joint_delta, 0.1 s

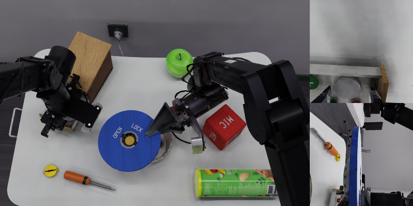R joints 23 145 100 -86 -77 137, 289 -6 126, -51 85 -15, -4 14 99, 8. L joints -14 120 73 -37 -1 100, 373 215 30, 5 -2 -100, -91 40 -5, 38. Camera 7 0 865, 43 -2 -90, 0 -100 2

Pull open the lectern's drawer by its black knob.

R500500500500500500492 L499482507475499504501
